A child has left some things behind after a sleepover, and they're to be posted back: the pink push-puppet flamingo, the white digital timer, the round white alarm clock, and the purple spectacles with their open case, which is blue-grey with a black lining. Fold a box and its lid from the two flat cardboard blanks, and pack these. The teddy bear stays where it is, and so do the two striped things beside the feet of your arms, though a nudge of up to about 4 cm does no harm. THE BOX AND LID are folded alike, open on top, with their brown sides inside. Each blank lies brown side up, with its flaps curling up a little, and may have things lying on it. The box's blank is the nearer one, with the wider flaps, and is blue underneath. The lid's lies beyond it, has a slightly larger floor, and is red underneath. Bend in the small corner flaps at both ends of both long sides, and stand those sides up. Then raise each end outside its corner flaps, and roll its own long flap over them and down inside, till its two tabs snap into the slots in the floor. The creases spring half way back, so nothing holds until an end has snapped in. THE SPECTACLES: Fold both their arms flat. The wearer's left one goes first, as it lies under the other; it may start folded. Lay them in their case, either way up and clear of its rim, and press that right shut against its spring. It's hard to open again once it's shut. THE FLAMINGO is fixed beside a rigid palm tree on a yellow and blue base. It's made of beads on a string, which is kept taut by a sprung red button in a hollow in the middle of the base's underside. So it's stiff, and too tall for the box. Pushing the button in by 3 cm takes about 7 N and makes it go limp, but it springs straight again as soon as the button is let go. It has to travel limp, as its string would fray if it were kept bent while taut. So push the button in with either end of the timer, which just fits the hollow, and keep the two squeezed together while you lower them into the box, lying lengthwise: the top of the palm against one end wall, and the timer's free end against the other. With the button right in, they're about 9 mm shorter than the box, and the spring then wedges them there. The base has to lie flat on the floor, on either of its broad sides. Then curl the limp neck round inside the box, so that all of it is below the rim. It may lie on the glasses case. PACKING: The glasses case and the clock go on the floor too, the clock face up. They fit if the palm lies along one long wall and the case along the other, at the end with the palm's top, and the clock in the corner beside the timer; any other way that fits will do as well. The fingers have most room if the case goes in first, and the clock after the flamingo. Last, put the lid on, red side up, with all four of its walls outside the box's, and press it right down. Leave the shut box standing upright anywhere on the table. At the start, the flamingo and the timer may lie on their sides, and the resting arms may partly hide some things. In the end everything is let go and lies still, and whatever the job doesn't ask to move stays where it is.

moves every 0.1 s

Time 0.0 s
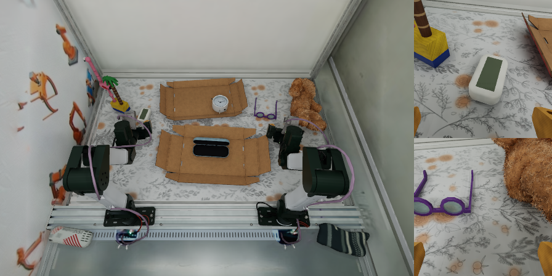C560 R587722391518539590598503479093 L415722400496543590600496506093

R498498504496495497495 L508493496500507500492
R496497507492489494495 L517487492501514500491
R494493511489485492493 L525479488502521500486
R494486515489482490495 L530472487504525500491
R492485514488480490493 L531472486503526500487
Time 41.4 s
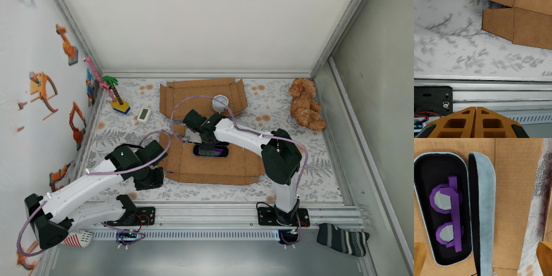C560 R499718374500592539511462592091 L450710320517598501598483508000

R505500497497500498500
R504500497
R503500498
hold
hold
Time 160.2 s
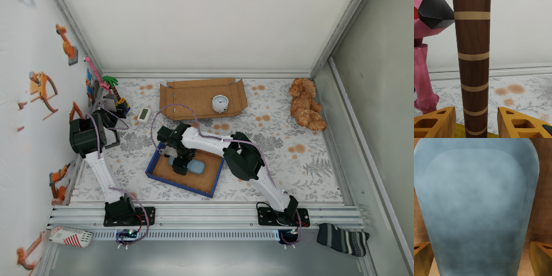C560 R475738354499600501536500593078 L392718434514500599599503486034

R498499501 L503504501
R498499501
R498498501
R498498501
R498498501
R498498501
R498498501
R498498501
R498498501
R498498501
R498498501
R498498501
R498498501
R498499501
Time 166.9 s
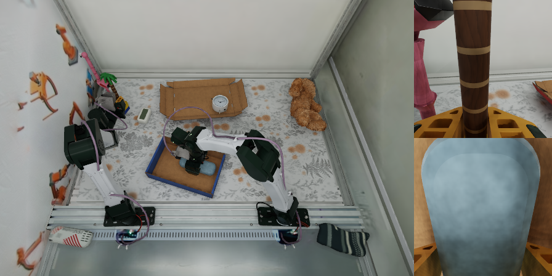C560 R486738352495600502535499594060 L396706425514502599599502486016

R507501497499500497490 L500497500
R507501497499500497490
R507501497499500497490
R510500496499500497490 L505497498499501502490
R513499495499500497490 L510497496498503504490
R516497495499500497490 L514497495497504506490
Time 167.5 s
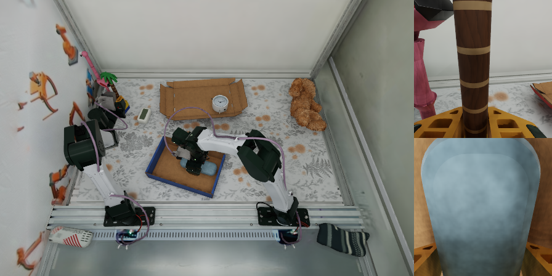C560 R488738352496600502535499594060 L397704425515501599599504485016

R515496495499500497490 L516501495495505507490
R511498496 L516508495492506508490
R507499497 L517512495491506508490
R505499497499501499506 L517513494490507507490
R504499497 L519513494490508507490
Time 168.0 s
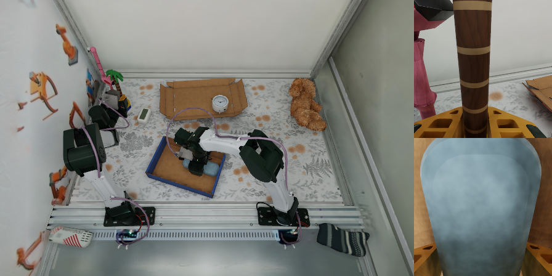C560 R490738351497600502535499594060 L402700423518505598597512481016

R504499497499501499514 L520513493490508507490
R503499497499501499510 L521513493491509508490
R500483498499500499506 L520514493491509507490
R491464501 L518514494491508506490
R486450502501500504500 L516514494491507505490
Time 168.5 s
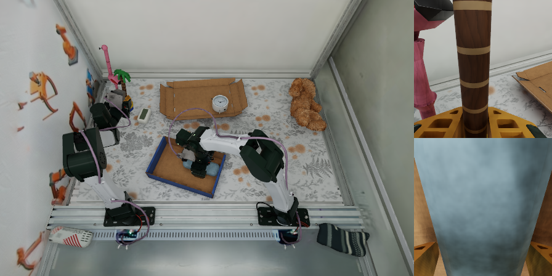C560 R494736350503600499535500594070 L407700421523511597595519475016

R481456499502500506483 L518513493491508506490
R482468491502500505483 L519511492491509506490
R483478486502500504474 L520510492491509507490
R480480485502500505482 L521510492491509507490
R477480486503501507474 L521510492491509507490
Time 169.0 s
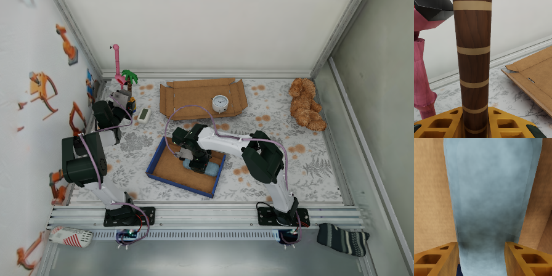C560 R493732348505600500534498594033 L413700419528519594591525468016

R476481485502501508483 L521509493491509507490
R473484474501501508472 L519508493492509507490
R472489466501501508476 L517506495492509507490
R474490468501502508490 L513504497494507505490
R479498479501503508500 L512502498495507504490
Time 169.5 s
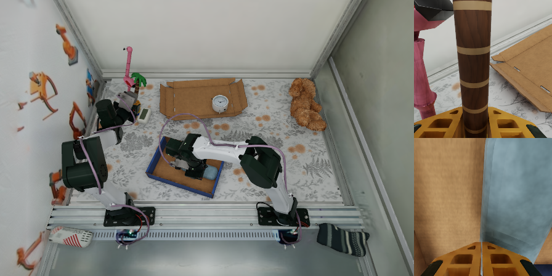C560 R489732338507600500531497595000 L419702416532528591587530460016

R480502492501504510500 L511499499496506504490
R480505498501504510500 L510497500497506504490
R478504500502503511500 L509495501498506503490
R477503501502503511500 L507496501498505503490
R478504501501502510500 L506496501498504502490
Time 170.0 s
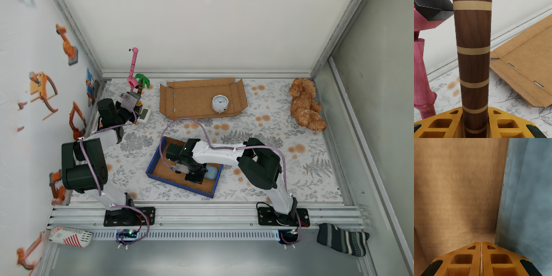C560 R489736336506600499532499595000 L421702415534531589584532456016

R479504501502502509500 L506496501498504502490
R481503502502502508500 L508495501498505502490
R482502502502502508500 L509494501498505503490
R483501503502502507500 L511494500497506504490
R483501503502503507500 L510494500497505504490
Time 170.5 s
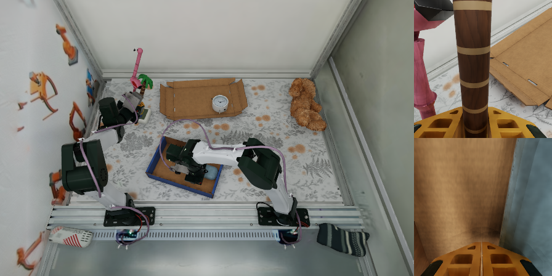C560 R488737336505600499532500595000 L424702414536534587582533453016

R483500503502503507500 L506495501498504503490
R483501503502503507500 L503497501498503502490
R483501503502502507500 L501499502
R483500503502502507500 L501498503
R483501503502502507500 L501497503
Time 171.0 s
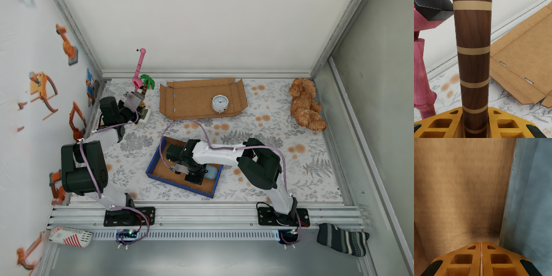C560 R488737336505600499532500595000 L424702413537535586581534451016

R483500503502502507500 L501496503
R483500503502502507500 L501496503
R483501503502502507500 L501496503
R483501503502502507500 L501496503
R483501503502502507500 L501496503
R483500503502502507500 L501497503
R483501503502502507500 L501499502
R483501503502502507500 L501499502
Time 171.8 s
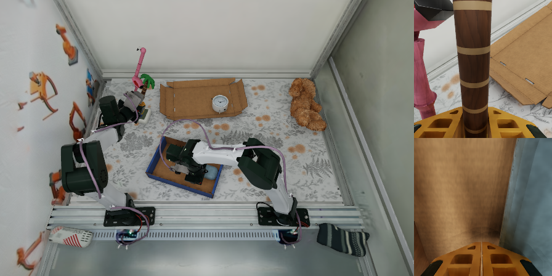C560 R488737336505600499532500595000 L424701414537536586580534451016

R483501503502502507500 L501498502
R483500503502502507500 L501498502
R483501503502502507500
R483500503502502507500
R483500503502502507500
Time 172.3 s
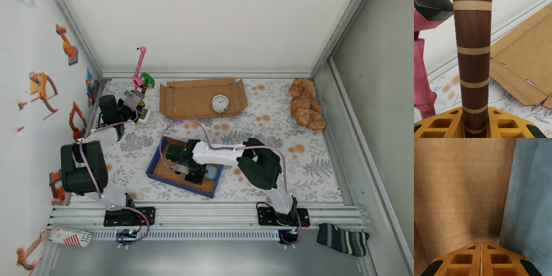C560 R488737336505600499532500595000 L424700414537536586580535451016

R483501503502502507500
R483501503502502507500
R483500503502502507500 L501502500
R483500503502502507500 L501503500
R483500503502502507500 L501502500
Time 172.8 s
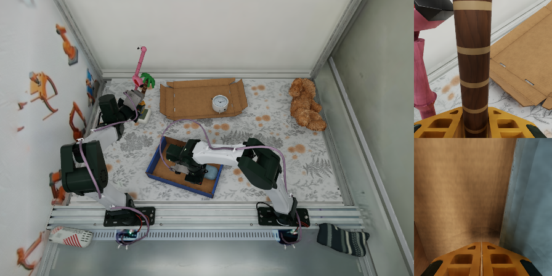C560 R488737336505600499532500595000 L425700414538536585580534450016

R483500503502502507500 L500502500
R483500503502502507500 L500502500
R485500503502502506500 L500502500
R488500501501502505500 L499502500
R493500500 L499502500
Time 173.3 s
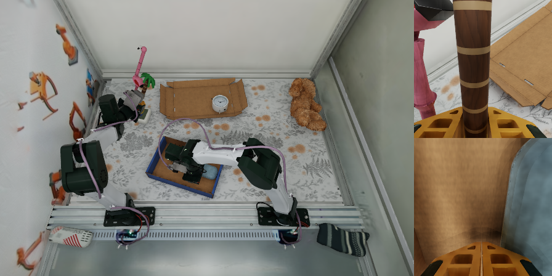C560 R485737337499600501534499594000 L425700414538536585579534450016

R495499499 L499502500
R497500498 L499502500
R497498500500500501520 L499502500
R498496503500500501520 L499502501
R498497504500500500529 L500502500
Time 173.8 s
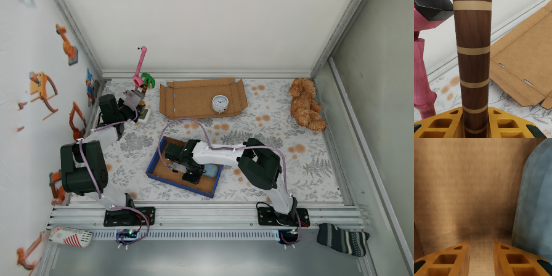C560 R485737337499600501535500594022 L425700414538536585579534450016

R499497505500500500516 L500502500
R499497506500500500523 L500502501
R499498507501500501515 L499502501
R499498508501500500523 L499502501
R500498508501500500516 L499502501
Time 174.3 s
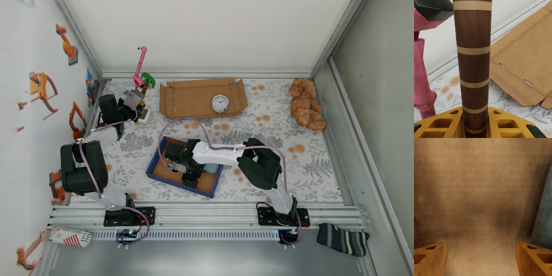C560 R485737338498600501535500594059 L425700414538536585579534450016

R501499509501500500523 L499502500
R500499507500500500515 L500502501
R499499505500500500508 L500502501
R498500502 L500502500
R498500501 L499502501
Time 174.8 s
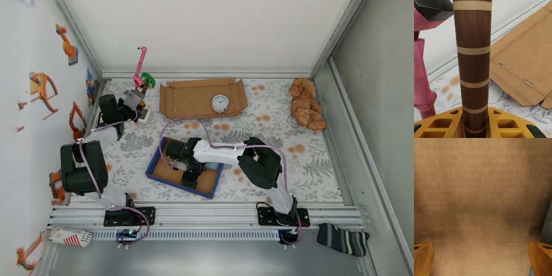C560 R485737339498600502536499593078 L425700414538536585579534450016

R498500501 L499502501
R498500501 L500502500
R498500501 L500502500
R498500501 L500502501
R498500501 L499502501
R498499501 L499502500
R498499502 L499502500
R499500501 L500502501
L500502500
L500502500
L500502500
L500502501
L499502501
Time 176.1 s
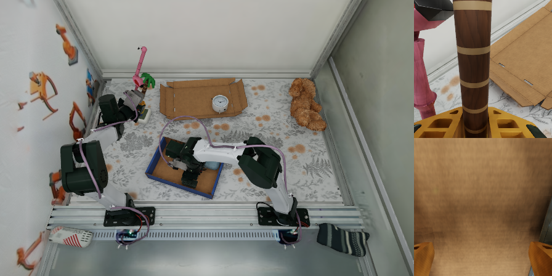C560 R485736340498600502536498593078 L425700414538536585579534450016

L499502500
L500502500
L500502501
L500502500
L499502500
L499502501
L499502501
L500502500
L500502500
L500502501
L499502501
R499500496 L505502499498502502490
R498500493 L511503496497504505490
R497500490500499500505 L516503495496506507490
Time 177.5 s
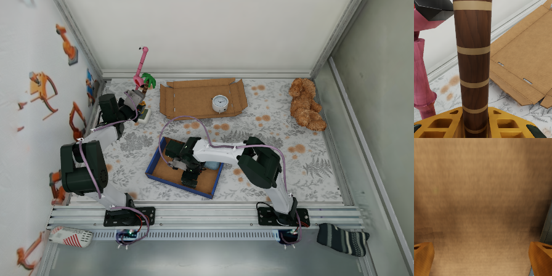C560 R485737340498600502536499593079 L426700414539538584578535448016

R496500487500499500505 L520503493495507509490
R496500488500500500505 L520502492495507510490
R496500486 L518501491495506511490
R496500487500500500472 L516500490495505511490
R497500489500500500472 L514499490495505512490
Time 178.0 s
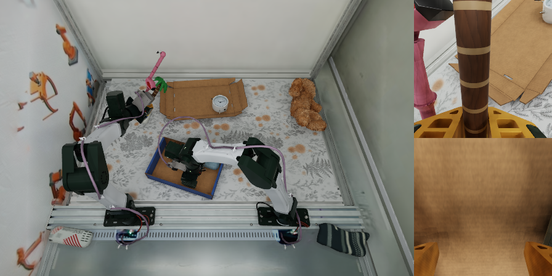C560 R484736339498600502535499594063 L435702412545547576567539436016

R498485491500500500485 L512498491495504511490
R500470494 L510498492496503510490
R500458494 L509499492496502509490
R500450494 L508500491496502509490
R504445492 L508499492497503509490
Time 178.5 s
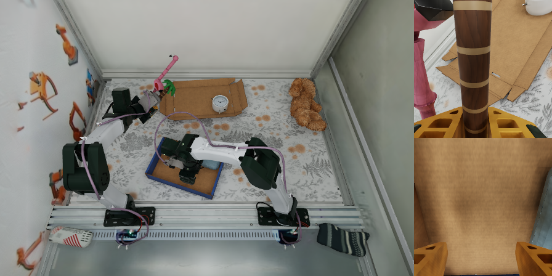C560 R482728339498600502535499594056 L440702410546555570558541430016

R506443491 L508498492497503509490
R521450492502501506494 L509498492497503510490
R535457493504501512494 L510499492496503510490
R538466493504501514500 L508500492496502509490
R533469500506501519495 L508502492496502509490
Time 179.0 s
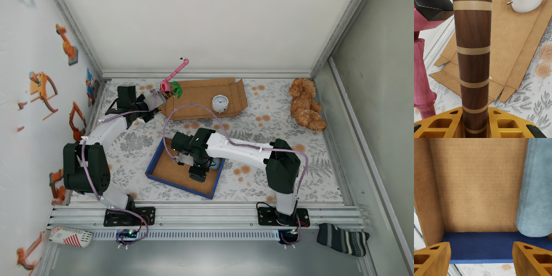C560 R493715336494600503536500593049 L445700408546561565549544425016

R527473504508500523495 L508504492495502510490
R521479502507499521500 L507505492495502509490
R521476503508499523494 L508505493495503509490
R520474504509498525494 L508508492494503510490
R519478503509498522500 L506510493494502509490
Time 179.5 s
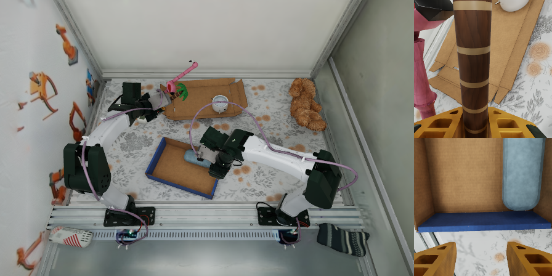C560 R508710336475596509538501592041 L450698406545565561541546421016

R519476502509497522495 L516518488492504512490
R519476502510497523495 L524526484490506514490
R520479502509497521500 L527529483489507515490
R509482501508497517500 L528531481489507516490
R496486500506496512500 L525531481489506518490
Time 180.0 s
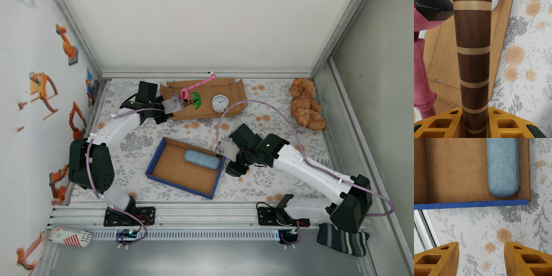C560 R518704337459590516539502592036 L462702400543574551525545414016

R490493499504496509500 L522529482490505517490
R492494500504497507500 L523529482490506518490
R493494500504498507500 L523530481489506519490
R493494501504498506500 L520528482490505518490
R493494501504499506500 L521530479489506519490
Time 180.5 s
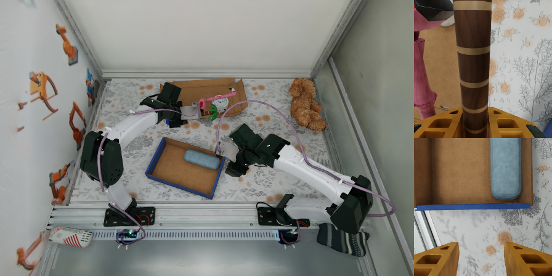C560 R518704337457589515537502593036 L476707394537584540506541409016

R493494501504499506500 L521531477489506520490
R493494501504499506500 L518529480490506519490
R493494501504499506500 L519530478490507520490
R493494501504499506500 L519531477489507521490
R494494501503499506500 L516529478490506521490
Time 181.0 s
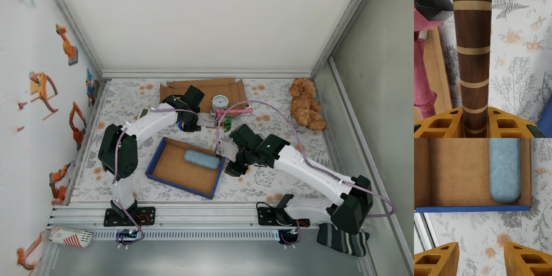C560 R517703337456588516537501593036 L491713388528591530489534407016

R496494500503499505500 L508535479491505519490
R497495500502500504500 L498538482492503518490
R498498499 L491539486493501516490
R499498500 L489531491495500514490
R499498499 L491527491496501512490
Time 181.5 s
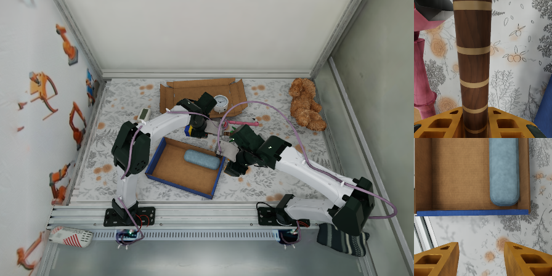C560 R516703337453587517536501593036 L495721384520595523480527406016

R499497499 L492525491496501512490
R499497499 L493526490496501511490
R499498499 L493526491496501511490
R499498499 L493524491496501511490
R499498499 L493524491496501511490
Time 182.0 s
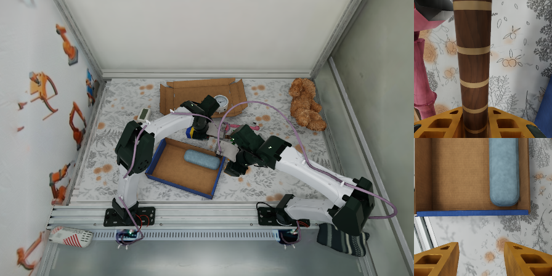C560 R516703337453587517536501593036 L497724383518596521478525406016

R499497500 L493524492496501511490
R499497499 L492522491497501511490
R499497499 L490519492497501510490
R499497499 L489516493497500510490
R499497500 L489516493497500509490
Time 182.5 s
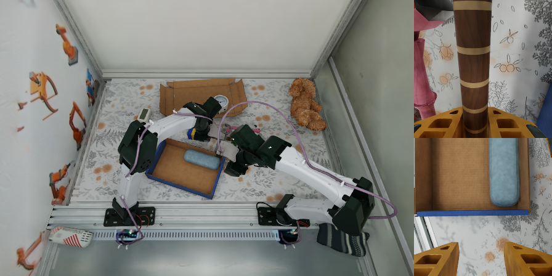C560 R516703337453587517536501593036 L498726382517596520476524406016

R499497500 L488516493497500509490
R499497499 L488516493497500509490
R499497499 L488516493497500510490
R499497499 L488516493497500509490
R499497499 L488516493497500509490
R499497499 L488516492497499509490
R499497500 L488516492497499509490
R499497500 L488517492497499509490
R499497499 L487516492497499509490
R499497499 L488516492497499509490
R499497499 L488516492497499509490
R499497500 L488516492497499509490
R499497500 L488516492497499509490
R499497500 L488516492497499509490
R499497499 L488516492497499509490
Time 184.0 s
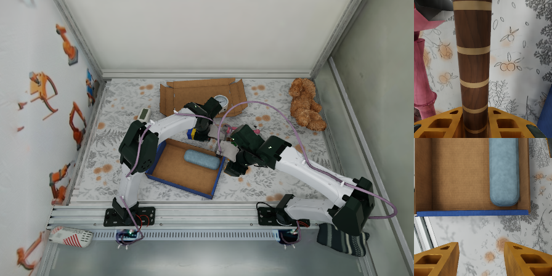C560 R516703337453587517536501593036 L497728382514597521475524406016

R499497499 L490513493497499507490
R499498499 L492509494497500505490
R499498500 L494506496498500503490
L495505496498499503490
L495505497
L495505497
L496504497
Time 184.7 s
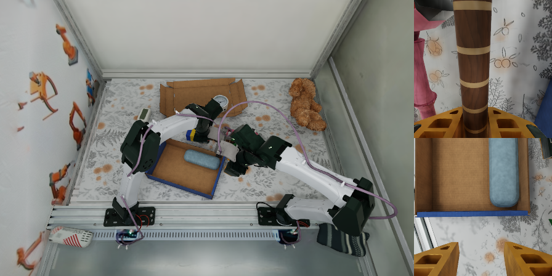C560 R516703337453586518536501593036 L496729382511597520474522406016

L496503497
L496503497
L497503497
L497503498
L498503498
L497509500500500502490
L497513502501499502490
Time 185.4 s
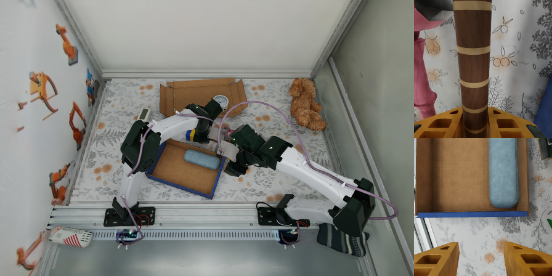C560 R516702337452586518536501593036 L495730382509598519474521406016

L497515502502499503490
L497517502502499503490
L498516503502499502490
L499515504502499502490
L499514505503499501490
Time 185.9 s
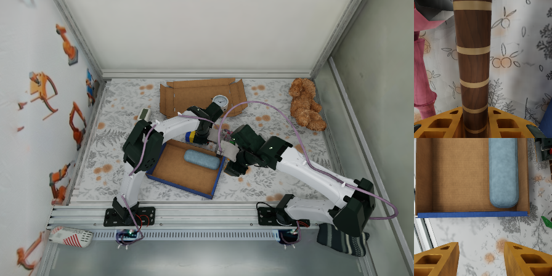C560 R516702337452586518537501593036 L494734382506598521474522406016

L499513504503499501490
L499512503
L499511502
L500509501
L499508500
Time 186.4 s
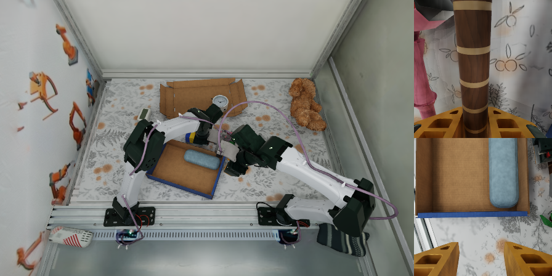C560 R516702337452586518537501593036 L494736383506597522474523406016

L499507500
L499507500
L499506500
L499506500
L499506500
L499506500
L499506500
L499506500
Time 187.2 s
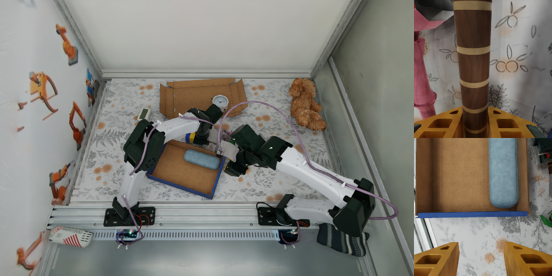C560 R516702337452586518537501593036 L494737383506597523474523406016

L499505500
L500504500
L500502500
L500502499
L500502499
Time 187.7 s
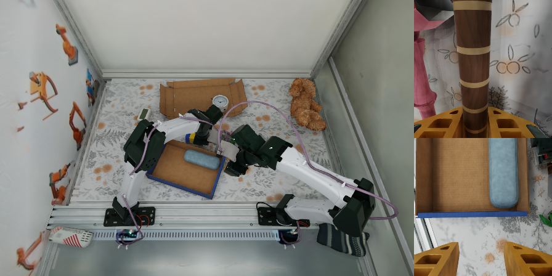C560 R516702337452586518537501593036 L494737383505597524474524407016

L500502499
L500502499
L499502499
L500502499
L500502499
L500502499
L500502499
L500502499
L499502499
L500502499
L500502499499500500514
L500502499
L500502499499500500496
L499500498499500500487
L499500498499500500494
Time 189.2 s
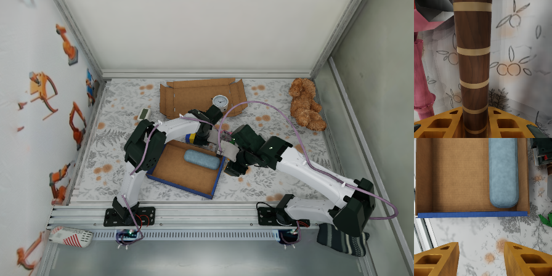C560 R516702337452586518537501593036 L494738383505597524474524407017

hold
hold
hold
L499500498499500500514
L499500498499500500514
L499499498499500500508
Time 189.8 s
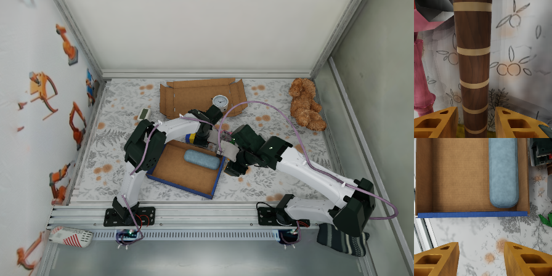C560 R516702337452586518537501593036 L494738383505597524474524407030

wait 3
L498485497
L498472495
L498458495
L500444496
L501434496503500497500
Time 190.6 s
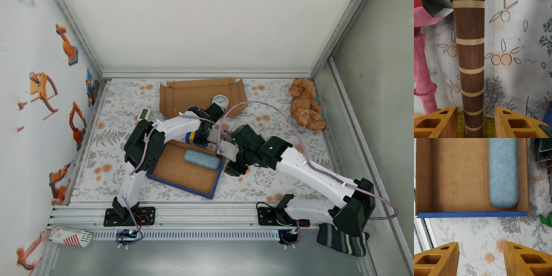C560 R516702337452586518537501593036 L494733382503598521473521406030

L500429495503499497500
L486442502502492496500
L471457509501484496500
L469472508500485497500
L462476515499481496509
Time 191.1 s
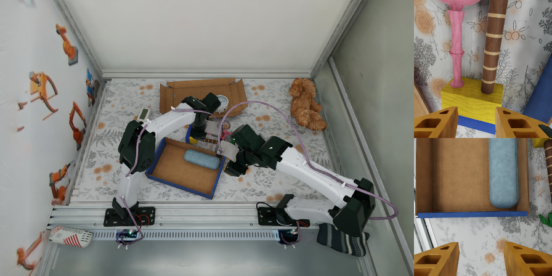C560 R516702337452586518537501593036 L489721385503598522484522404032

L460477517500478494509
L457476518500475493509
L456474518500474492505
L457475517500474492507
L459477515499474492500
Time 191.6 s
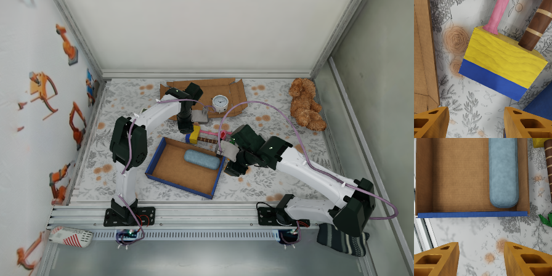C560 R516702337452586518537501593036 L472720394499598520515520403046

R494501513501499502500 L461476515499474492506
R488502527501498504500 L463474516500475491500
R486503528501497504500 L474474513502481492500
R481502534502496505500 L475476513502481492505
R476495538504494508500 L473477514501480492505
